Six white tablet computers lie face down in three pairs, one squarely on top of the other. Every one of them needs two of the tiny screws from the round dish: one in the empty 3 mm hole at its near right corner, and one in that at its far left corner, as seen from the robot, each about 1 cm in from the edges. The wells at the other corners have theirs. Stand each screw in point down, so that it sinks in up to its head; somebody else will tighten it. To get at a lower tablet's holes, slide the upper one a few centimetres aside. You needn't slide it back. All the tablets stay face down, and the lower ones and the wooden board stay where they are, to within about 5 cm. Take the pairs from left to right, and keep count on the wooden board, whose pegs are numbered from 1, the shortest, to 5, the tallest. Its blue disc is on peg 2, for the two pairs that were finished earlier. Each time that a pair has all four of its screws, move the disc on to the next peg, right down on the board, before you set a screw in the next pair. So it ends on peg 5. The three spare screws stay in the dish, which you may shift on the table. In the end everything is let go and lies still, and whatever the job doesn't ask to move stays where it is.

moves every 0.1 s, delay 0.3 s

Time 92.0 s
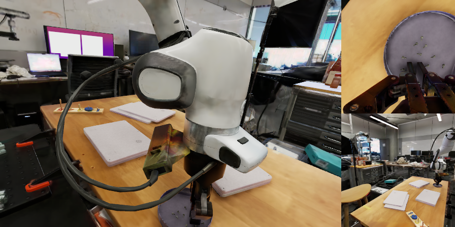C520 R521580314500600499506501600007e446429336

R500500500500500501492
R500500500500500501492
R500500500500500501494
hold
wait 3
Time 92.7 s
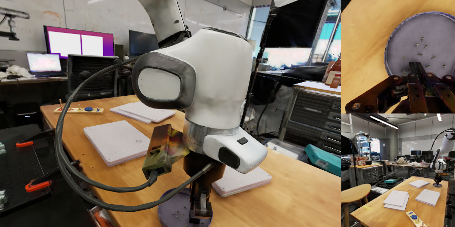C520 R520580314500600499506501600002e446429336

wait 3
R502498500
R502496500
R502494500
R502491500
